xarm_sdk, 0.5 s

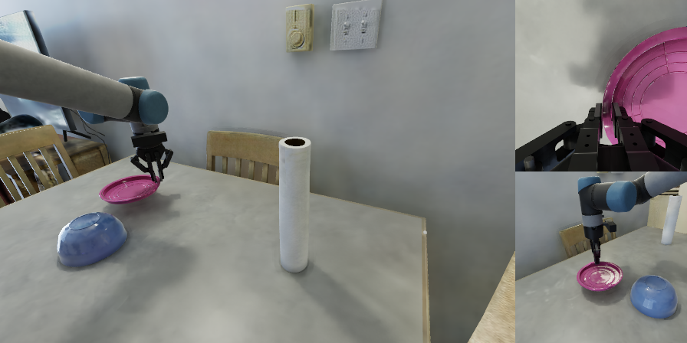R 761 189 73, -1 0 -100, -85 53 1, 11. Camera 295 -477 425, 77 47 -43, 49 -87 -6
arm.set_servo_cartesian([761.4, 189.1, 72.7, 179.7, -0.5, -121.7])
arm.set_gripper_position(108)

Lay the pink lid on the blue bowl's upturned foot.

arm.set_servo_cartesian([762.5, 188.8, 120.4, 180.1, -0.2, -121.8])
arm.set_gripper_position(3)
